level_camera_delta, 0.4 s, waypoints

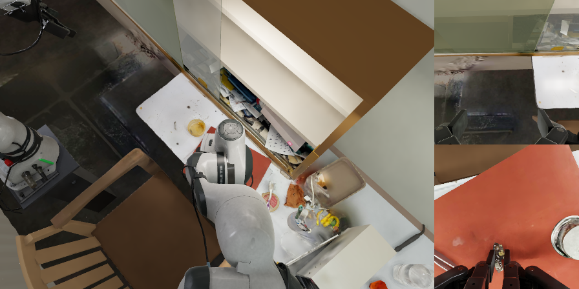R 37 1100 304, 0 100 -1, -50 0 86, 16. L -441 726 623, 34 89 31, 66 0 -75, 89. Camera 1116, 0 94 33, 100 0 0

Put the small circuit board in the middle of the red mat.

R500500501500501500487
